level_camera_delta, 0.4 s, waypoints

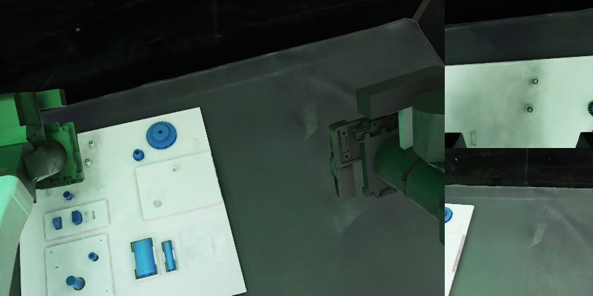R 176 520 224, -25 65 72, 95 0 32, 73. L -285 678 266, -9 86 50, 99 0 17, 32. Camera 757, -2 91 42, 100 2 0

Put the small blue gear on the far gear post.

R500500500500500500500 L599528535527520502499
